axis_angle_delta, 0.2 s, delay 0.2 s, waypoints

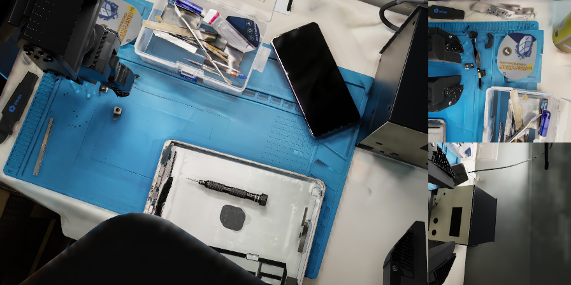R 268 -226 211, 95 14 -27, 15 -99 2, 82. L 329 240 48, 0 1 -100, 2 -100 -1, 21. Camera 154 16 838, 17 6 -98, 31 -95 0

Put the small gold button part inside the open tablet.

left position: 0.3 0.7 -0.3; rotation: 0.00 0.00 1.00 2.0; gripper: 2.2
